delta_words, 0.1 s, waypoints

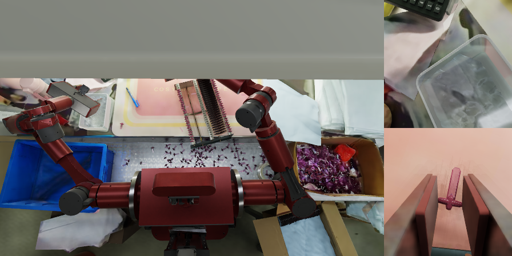R -65 856 525, -12 94 33, 93 -1 36, 17. L -442 757 374, 1 81 58, 81 34 -48, 92. Base. Camera 1036, 0 96 28, 100 0 0

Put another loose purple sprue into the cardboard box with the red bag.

R right 1 up 11 near 3 tipnear 1 close 17 L right 1 tipaway 0 close 1 B500500500
